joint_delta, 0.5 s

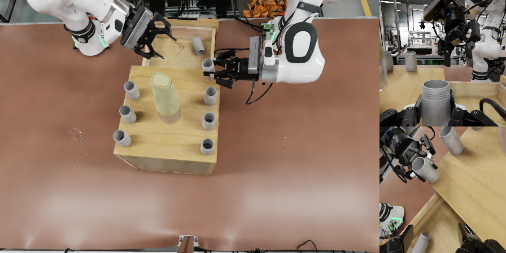R joints 29 -20 17 -134 54 142 -24, 337 -50 403, 9 70 -71, 61 -60 -51, 69. L joints -15 -2 -10 -134 -94 108 128, 403 84 378, -14 -98 -15, -99 14 3, 41. Camera 854 37 1046, -34 -2 -94, 0 100 -2

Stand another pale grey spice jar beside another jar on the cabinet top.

R480567581536384490728499 L514522516499438439552460
